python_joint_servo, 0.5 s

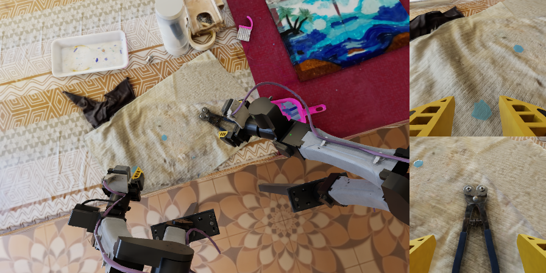R joints 34 86 37 6 -10 -9, 295 7 66, 49 54 -68, 74 -67 0, 85. L joints 62 85 26 -18 59 74, 226 350 45, 81 -30 -50, -35 -94 -1, 43. Camera 129 131 802, 18 -5 -98, -26 -97 0
right.servo_j([0.602, 1.509, 0.641, 0.102, -0.171, -0.162])
right.gripper.move(0.085)
left.servo_j([1.076, 1.479, 0.461, -0.311, 1.032, 1.300])
left.gripper.move(0.043)

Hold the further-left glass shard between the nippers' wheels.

right.servo_j([0.602, 1.509, 0.641, 0.102, -0.171, -0.163])
right.gripper.move(0.084)
left.servo_j([1.077, 1.484, 0.467, -0.337, 1.028, 1.305])
